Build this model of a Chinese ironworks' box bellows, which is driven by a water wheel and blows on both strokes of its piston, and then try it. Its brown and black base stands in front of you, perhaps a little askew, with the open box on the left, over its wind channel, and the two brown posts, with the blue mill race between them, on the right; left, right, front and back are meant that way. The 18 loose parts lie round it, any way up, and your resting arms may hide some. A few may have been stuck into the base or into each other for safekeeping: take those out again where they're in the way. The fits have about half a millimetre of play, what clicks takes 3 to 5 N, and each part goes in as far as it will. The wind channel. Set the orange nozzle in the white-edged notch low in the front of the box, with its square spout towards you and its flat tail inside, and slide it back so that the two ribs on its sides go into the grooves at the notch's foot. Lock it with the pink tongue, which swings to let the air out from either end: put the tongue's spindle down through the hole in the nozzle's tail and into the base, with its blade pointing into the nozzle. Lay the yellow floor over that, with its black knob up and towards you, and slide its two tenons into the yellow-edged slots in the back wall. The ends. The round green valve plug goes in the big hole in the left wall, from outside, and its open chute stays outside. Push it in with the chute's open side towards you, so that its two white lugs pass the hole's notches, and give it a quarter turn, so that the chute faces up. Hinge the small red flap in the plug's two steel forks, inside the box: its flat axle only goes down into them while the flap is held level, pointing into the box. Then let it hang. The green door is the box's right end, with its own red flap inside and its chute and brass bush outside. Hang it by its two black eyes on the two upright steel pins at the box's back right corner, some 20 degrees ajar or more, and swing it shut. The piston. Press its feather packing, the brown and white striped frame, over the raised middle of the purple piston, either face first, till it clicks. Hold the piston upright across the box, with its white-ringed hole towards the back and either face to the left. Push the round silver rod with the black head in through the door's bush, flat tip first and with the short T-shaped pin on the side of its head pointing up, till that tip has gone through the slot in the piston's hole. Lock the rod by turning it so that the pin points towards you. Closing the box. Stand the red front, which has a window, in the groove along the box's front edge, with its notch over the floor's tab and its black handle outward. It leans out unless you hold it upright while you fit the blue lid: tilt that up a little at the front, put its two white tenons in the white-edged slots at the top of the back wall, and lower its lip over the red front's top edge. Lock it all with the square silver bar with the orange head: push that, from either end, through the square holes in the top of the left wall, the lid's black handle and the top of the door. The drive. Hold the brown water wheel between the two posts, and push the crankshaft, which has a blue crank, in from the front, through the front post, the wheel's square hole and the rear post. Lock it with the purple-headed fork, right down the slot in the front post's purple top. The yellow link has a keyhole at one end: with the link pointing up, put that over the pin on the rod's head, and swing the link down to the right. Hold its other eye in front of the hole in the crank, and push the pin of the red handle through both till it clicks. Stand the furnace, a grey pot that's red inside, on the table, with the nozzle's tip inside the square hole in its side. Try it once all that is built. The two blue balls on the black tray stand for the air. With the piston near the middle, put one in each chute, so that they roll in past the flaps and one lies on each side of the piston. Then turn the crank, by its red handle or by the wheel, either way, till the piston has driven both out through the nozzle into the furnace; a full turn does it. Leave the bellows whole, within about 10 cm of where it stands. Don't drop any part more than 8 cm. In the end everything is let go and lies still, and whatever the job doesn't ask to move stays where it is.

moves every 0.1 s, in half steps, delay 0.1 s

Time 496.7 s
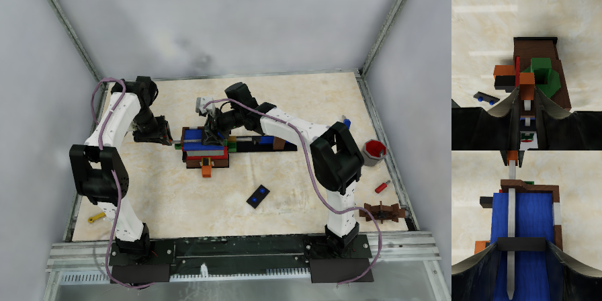C559 R471702383411545503501497600050 L443705380504600502500498600014

R503502501501510493490 L508500503
R503500501501510493490 L506500504
R503502501501510493490 L504500503
R503502501501508493490 L504500503
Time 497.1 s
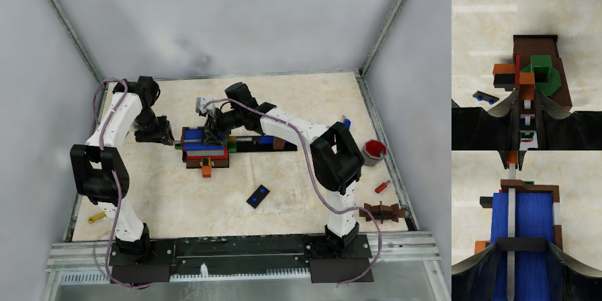C559 R471702383411545503501497600050 L444705380504600502500498600014

R503502501501510493490 L504500503
R503502501501510493490 L502500504
R503502501501508493490
R503502501501510493490
R503500501501510493490
R503502501501510493490 L497500504
R503500501501508493490 L493500504
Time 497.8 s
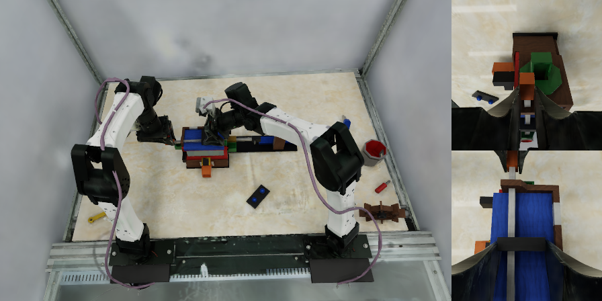C559 R471702383411545503501497600050 L445705380504600502500498600014

R503502501501510493490 L493500504
R503500501501510493490 L495500503
R503502501501508493490 L495500503
R503500501501508493490 L495500503
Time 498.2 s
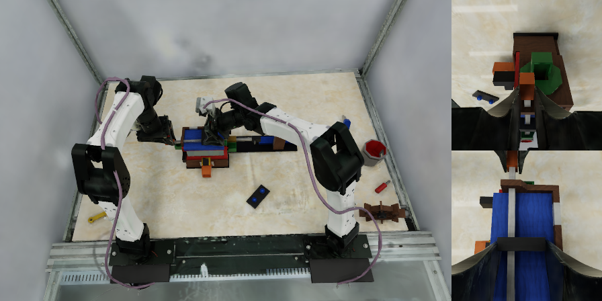C559 R471702383411545503501497600050 L445705380504600501500499600014

R503500501501508493490 L495500503
R503500501501510493490 L504500503
R503500501501508493490 L512500501
R503502501501510493490 L519500502
R503500501501510493490 L523500502
R503502501501510493490 L528500502
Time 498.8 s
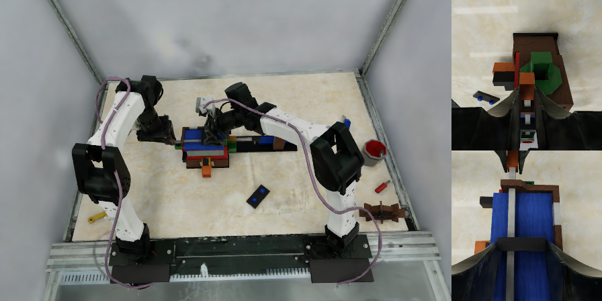C559 R471702383411545503501497600050 L446705380503600502501498600014

R503500501501510493490 L527500500
R503502501501508493490 L522500500
R503502501501510493490 L518500500
R503502501501510493490 L518500500
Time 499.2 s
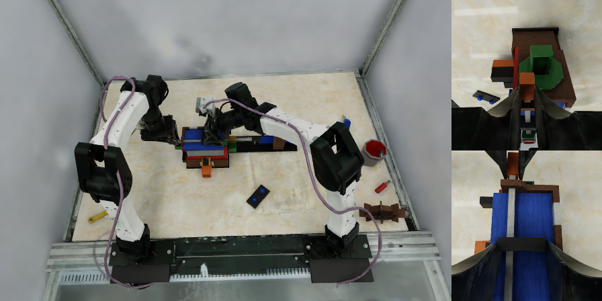C559 R471702383411545503501497600050 L448705380502600502502498600014

R502500499501508493490 L518500500
R503502501501510493490 L518500500
R503502501501510493490 L516500501
R503502501501510493490 L514500502
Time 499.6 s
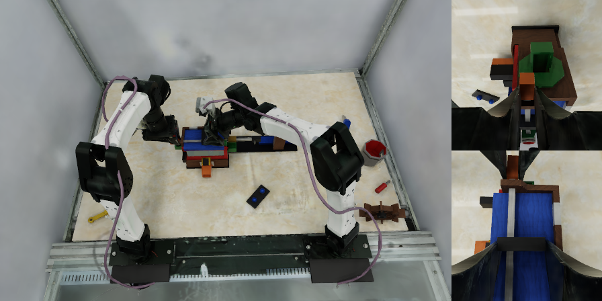C559 R471702383411545503501497600050 L449705380502600502502498600014

R503502501501508493490 L516500501
R503502501501510493490 L516500501
R503500501501510493490 L516500501
R503502501501510493490 L516502501
R503502501501508493490 L516500501
R503500501501508493490 L514500502
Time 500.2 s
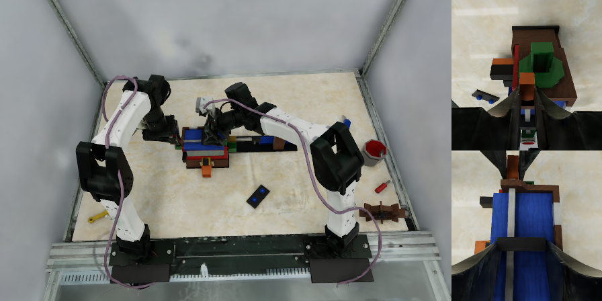C559 R471702383411545503501497600050 L449705380501600502501498600014

R503500501501510493490 L513502500
R503502501501510493490 L513502500
R503502501501510493490 L513502498
R503502501501510493490 L513502500
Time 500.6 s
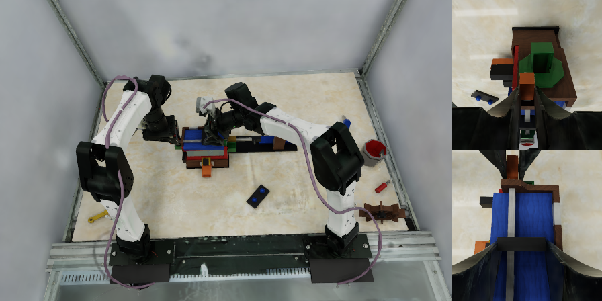C559 R471702383411545503501497600050 L449705380501600502501498600014

R503502501501510493490 L513500500
R503502501501508493490 L513502500
R503500501501508493490 L513502500
R503502501501510493490 L513502500
R503502501501510493490 L513502500
R502500499502508495490 L517500498500502491490
R499498498502508495490 L520498499499502489490
R499496498502508495490 L524498499500502487490
R496496497503506496490 L529496499499502485490
R496494497503506496490 L530496498500504482490
R494494496503506496490 L533494499499504480490
R494494496503506496490 L533494499499504480490
R494494496503506496490 L533494499499504480490
R494494496503506496490 L533494499499504480490
R494494496503506496490 L533494499499504480490
R494494496503506496490 L533494499499504480490
R494494496503506496490 L533494499499504480490
R494494496503506496490 L533494499499504480490
R494494496503506496490 L533494499499504480490
R494494496503506496490 L533494499499504480490
R494494496503506496490 L533494499499504480490
R494494496503506496490 L533494499499504480490
R494494496503506496490 L533494499499504480490
R494494496503506496490 L533494499499504480490
R494494496503506496490 L533494499499504480490
R494494496503506496490 L533494499499504480490
R497496499503508496490 L522496500500502487490
R499498498502508495490 L512498501500502491490
R499498498502508495490 L509498500500502491490
R502500499502508495490 L503498501500500496490
R503500501502508495490 L498500501499500498490
R503500501501510493490 L496500500
R503502501501510493490 L496500500499500498514
R503500501501508493490 L496500502499500498508
R503500501501508493490 L496500500499500498507
R503500501501510493490 L496502497
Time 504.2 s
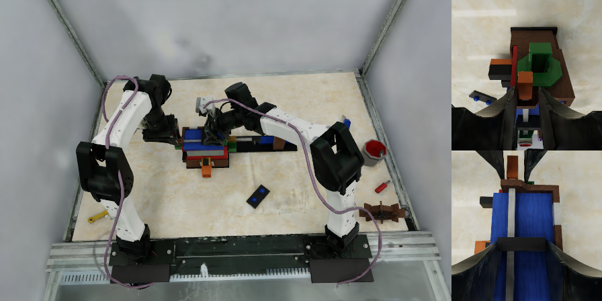C559 R471702383411545503501497600050 L449704380500600502499498600022

R503500501501510493490 L496502497
R503500501501508493490 L497502499
R503502501501510493490
R503500501501510493490 L490502498
R503500501501510493490 L484502499
R503500501501510493490 L486502498
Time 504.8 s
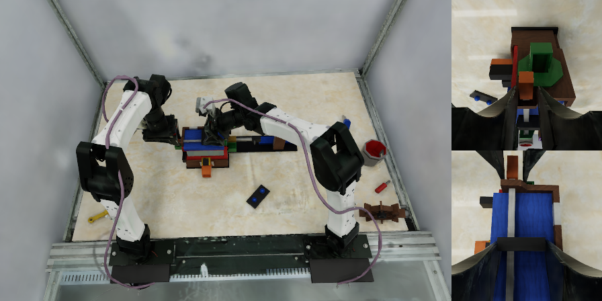C559 R471702383411545503501497600050 L449704380501600502500498600022

R503500501501510493490 L486502498
R503500501501508493490 L481502498
R503502501501510493490 L481504498
R503502501501510493490 L481504498
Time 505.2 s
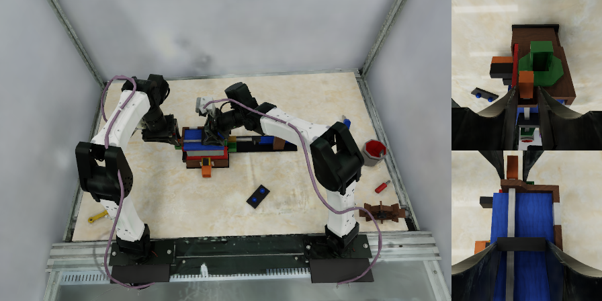C559 R471702383411545503501497600050 L449704380504600501501499600022

R503500501501510493490 L481504498501500506494
R503502501501510493490 L481504498501500506494
R503500501501510493490 L481504498501500506495
R503500501501510493490 L481504498501500506500
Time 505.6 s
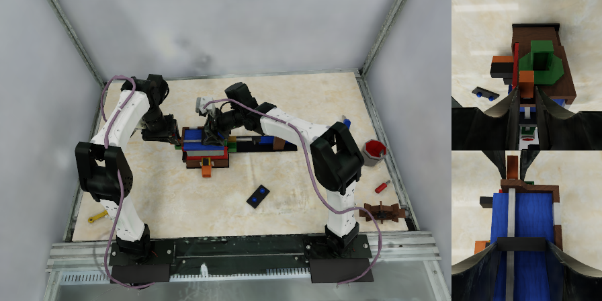C559 R471702383411545503501497600050 L449704380504600501501499600016

R503500501501508493490 L482504500501500506500
R503502501501510493490 L486504498501500506500
R503502501501510493490 L490502498501500506485
R503500501501510493490 L493502499501500506485
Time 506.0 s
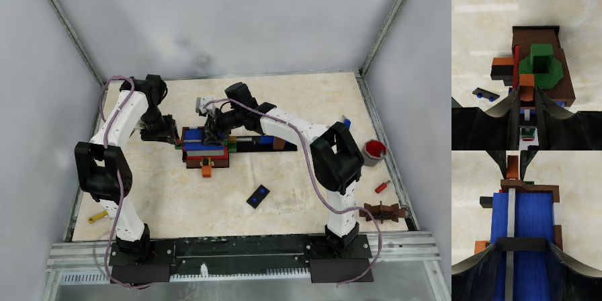C559 R471702383411545503501497600050 L448705380504600501501499600014

R503500501501508493490 L493500499502500504487
R503502501501510493490 L493500499502500504487
R503500501501508493490 L493500499502498504487
R503500501501510493490 L493500499
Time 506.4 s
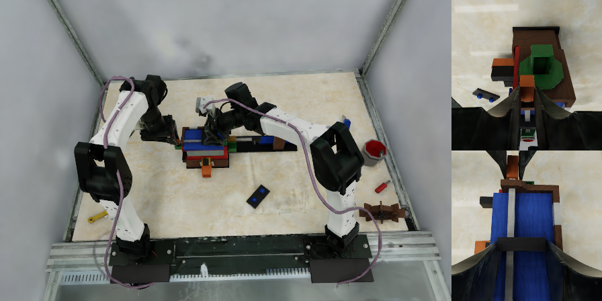C559 R471702383411545503501497600050 L448705380504600501501499600014

R503502501501510493490 L494500501
R503502501501508493490 L496500500
R503500501501510493490 L496500500
R503500501501510493490 L496500500
R503500501501510493490
R503500501501510493490
R503502501501510493490
R503500501501508493490 L503500501
R503500501501510493490 L510500502
R503500501501510493490 L510500502
R503500501501510493490 L514500502
R503500501501508493490 L519500502
R503502501501510493490 L519500502
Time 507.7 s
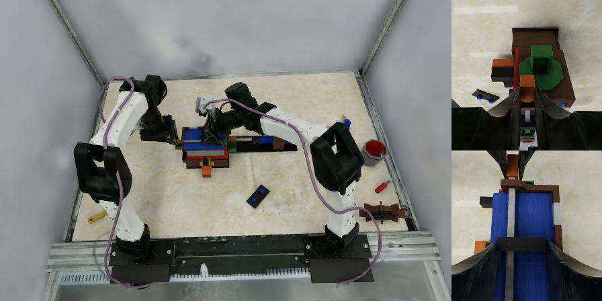C559 R471702383411545503501497600050 L448704380503600502501498600014

R503500501501510493490 L521500503
R503500501501510493490 L524502504
R503500501501510493490 L524500504
R503500501501508493490 L526500503
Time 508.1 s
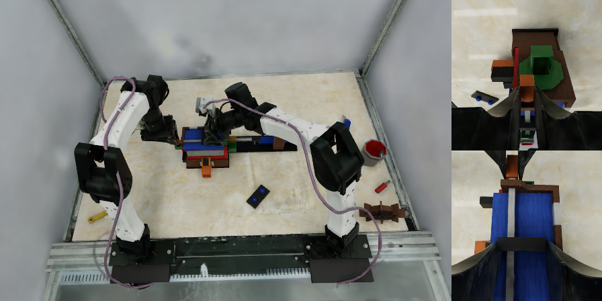C559 R471702383411545503501497600050 L448704380501600502501498600014

R503500501501510493490 L526500503
R503500501501510493490 L529500504
R503502501501510493490 L529500504
R503500501501508493490 L529500504
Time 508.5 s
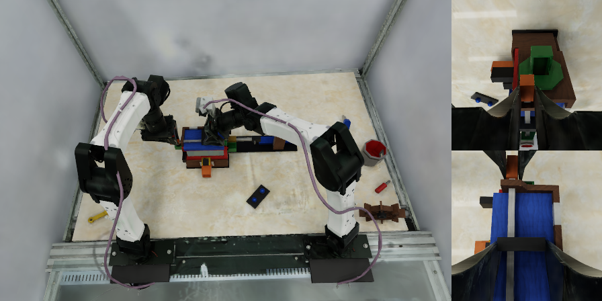C559 R471702383411545503501497600050 L448705380499600503501497600014

R503500501501508493490 L529500504497500495490
R503502501501510493490 L529500504497500495490
R503502501501510493490 L526500503497500495490
R503502501501510493490 L520500504498500492490
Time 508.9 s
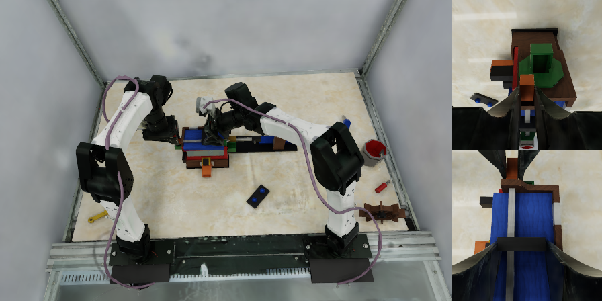C559 R471702383411545503501497600050 L449704380498600503501497600014

R503500501501508493490 L516502501498500492490
R503500501501508493490 L516502501498500492490
R503500501501510493490 L514502502498500492490
R503500501501510493490 L514502502498500492490
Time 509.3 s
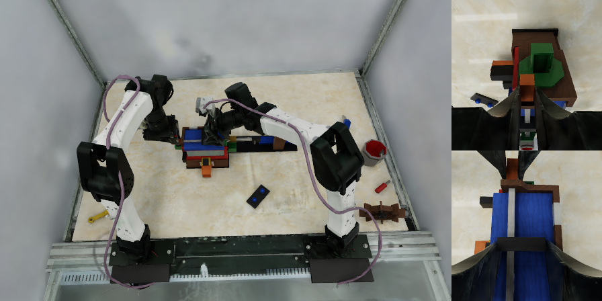C559 R471702383411545503501497600050 L449704380498600502501498600014

R503502501501508493490 L514502502498500492490
R503500501501510493490 L514502502498500492490
R503500501501510493490 L514502502499500494490
R503502501501510493490 L514502502501500493490
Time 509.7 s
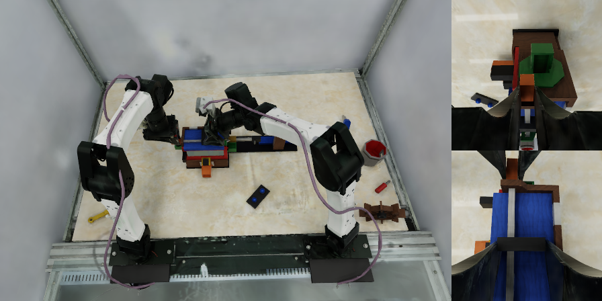C559 R471702383411545503501497600050 L449704380497600502501498600014

R503500501501508493490 L514502502501500493490
R503502501501508493490 L514502502501500493490
R503500501501510493490 L514502502501500493490
R503500501501510493490 L514502502501500493490
R503500501501510493514 L514502502501500493514
R503500501501508493510 L514502502501500493512
R503502501501508493509 L514502502501500493511
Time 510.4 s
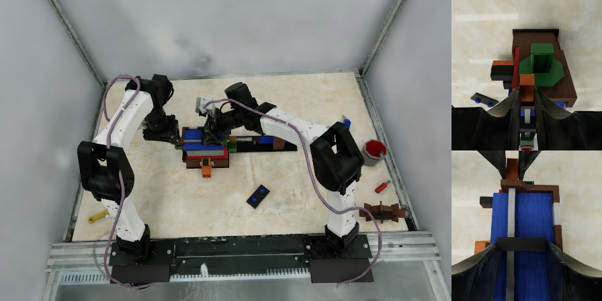C559 R470702384411545504502494600060 L449704381497600503499497600025

R506502495495508494500 L514502493496504493500
R511504495493508495500 L514500493496506493500
R512504492491506495500 L514500493496506493500
R512504492491506495500 L508500494496506493500
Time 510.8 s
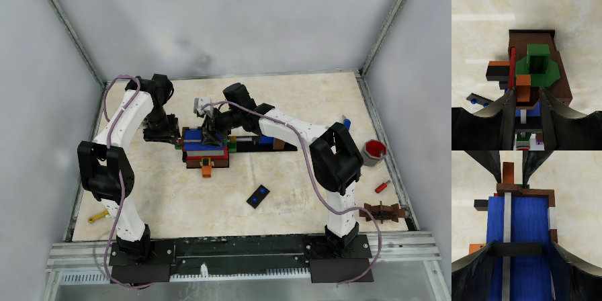C559 R469702384411546506503493600059 L449705381497600503498497600025

R512504492491504495500 L501498493498506492500
R512504492493504495500 L496498493498506492500
R511504490494502496500 L495498494498506492500
R508504489494500496500 L490498494498506492500
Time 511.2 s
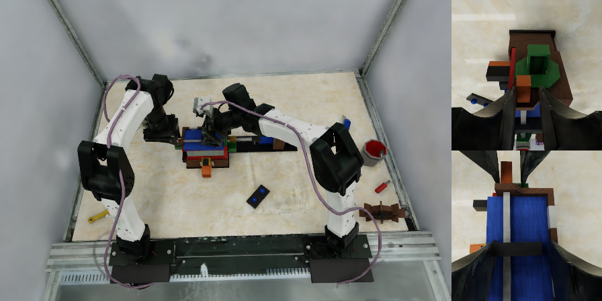C559 R470702384412547508506494600059 L449705381498600502498498600025

R505504488 L490498494499506494500
R502504490 L490496494499506494500
R500502491 L490498494498506496500
R501504493 L490498494498508496500
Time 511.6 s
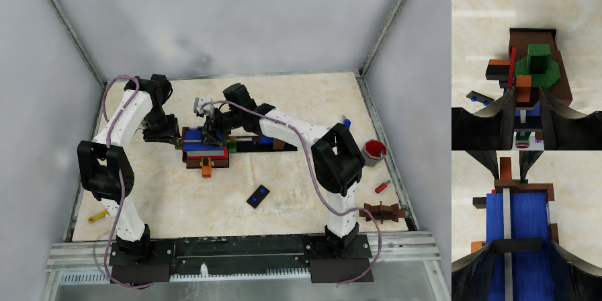C559 R471702384413548509507495600059 L449705381499600502497498600025

R499502494 L490498494499508498500
R499502494 L490498494499508498500
R499502494 L492498493499506498500
R499502494 L494498492
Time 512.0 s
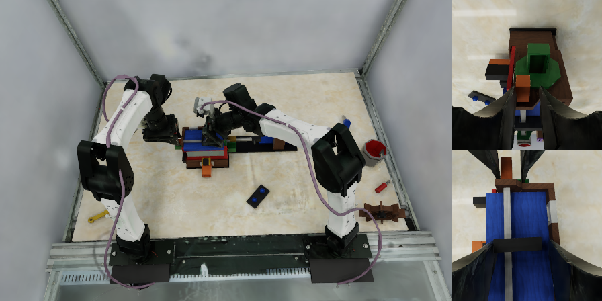C559 R471702383413548508507495600059 L449705381501600502500498600025

R499502494 L494498492
R497502495 L494498492
R498502496 L494498492
L493496495
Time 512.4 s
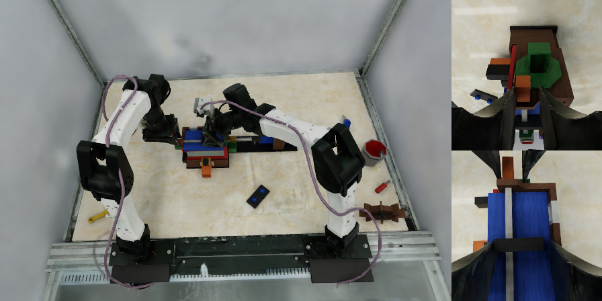C559 R471702383413548507506496600059 L449705381502600501501499600025

L494496496
L495496498
L495496498
L495496498
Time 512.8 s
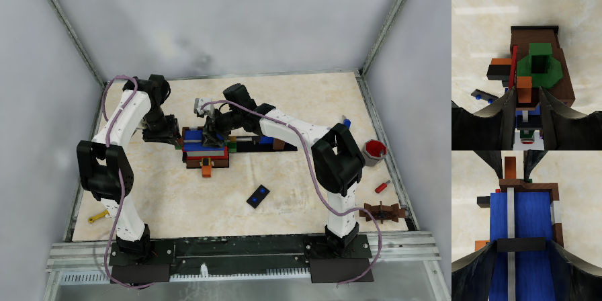C559 R471702382413548507505496600059 L449705381502600501501499600025

L495496498
L495496498
L495498498
L496500500
L497502499
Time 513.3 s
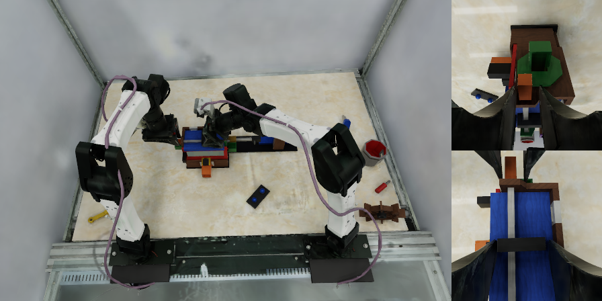C559 R471702382413548507505496600059 L449704380502600502501498600025

L497502499
hold
L496502500
L496502502
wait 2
R514486502 L494482501
R530472501 L489462501
R542456499 L486446503
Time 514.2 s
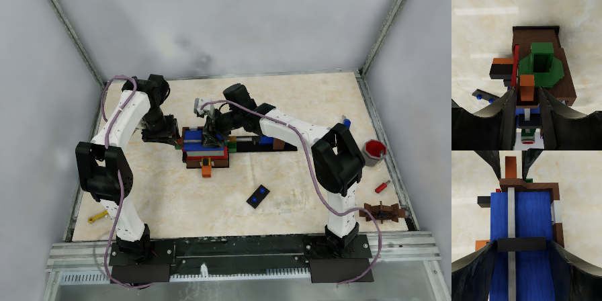C559 R471702382413549506505497600059 L449703379502600501501499600025

R555442500 L481436507
R561428501 L467452501501498502512
R558414501508500507500 L457470494497496504512
R555410500503506512475 L446488489495494504509
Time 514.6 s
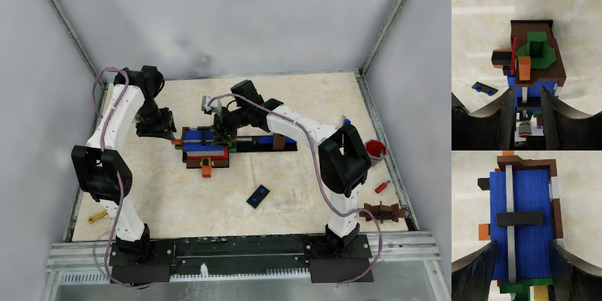C559 R480700383415553506508501600059 L446695380501600502499498600036

R557414499498512514475 L439490490500492504500
R558428496490522516483 L418494482504488507500
R563446492479530517500 L398500470504484509500
R570468484464544518500 L376512452503480512500
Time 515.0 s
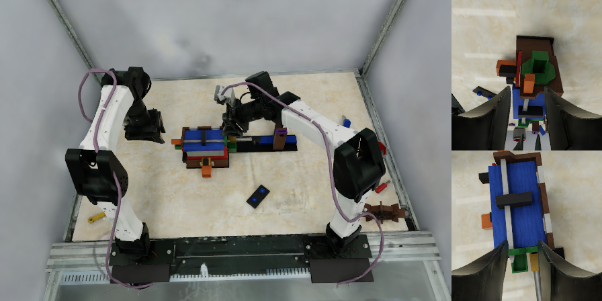C559 R490693383415551511517506598034 L434695376499600500490500600037

R573476486457554521500 L365522448504478513500
R573478489453564527500 L366534436503476516500
R570476497453570532500 L371540432503476516500
R563480502455574535500 L381550425503476519500
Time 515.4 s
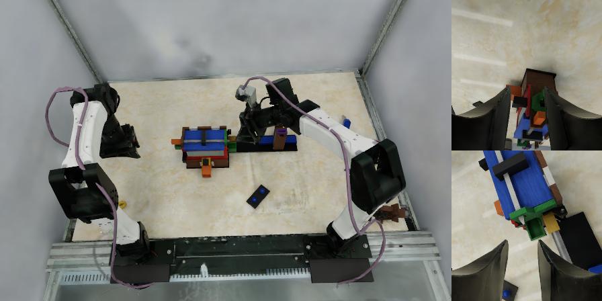C559 R503696378417552520542534584034 L414700363493600496473502596037

R560484509457576539500 L387554419503478519500
R554488509458576543500 L400566413500478518500
R553488512459576544500 L407574410500478518500
R549486514463576547500 L421592421499482516500
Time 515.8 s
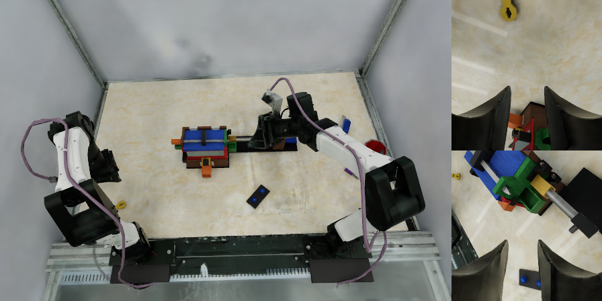C559 R513701374421550535561561551034 L400710346489599490456504590037

R548486517465576551500 L431606431499488516500
R548488517466574554500 L446596466503498514500
R549488518469574555500 L454582493506504513500
R550488520471574559500 L461550515511506513500
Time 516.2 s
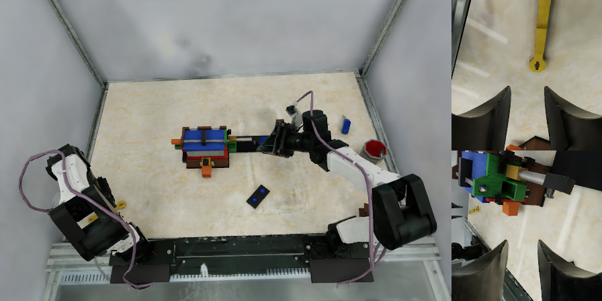C559 R521706372427547550558581510034 L395725334488598485449507586037

R548484521474574561500 L465532519510506511500
R547484524476572565500 L473518518506504508500
R548482525480572568500 L479512512504504507500
R541476533487564564500 L484512508
